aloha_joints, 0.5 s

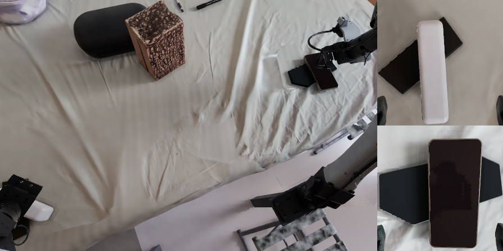R joints -44 119 99 -58 -10 -32, 343 -573 100, 27 -2 -96, -19 -98 -3, 98. L joints 23 78 54 -33 -12 -14, 300 449 147, 41 41 -82, 66 -75 -4, 98. Camera 119 56 708, 32 -14 -94, -41 -91 0
[0.406, 1.355, 0.945, -0.583, -0.215, -0.238, 1.00, -0.775, 2.077, 1.730, -1.008, -0.179, -0.563, 1.00]

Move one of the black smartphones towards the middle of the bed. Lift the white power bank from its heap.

[0.422, 1.382, 0.918, -0.527, -0.246, -0.273, 1.00, -0.796, 2.153, 1.803, -1.041, -0.174, -0.575, 1.00]
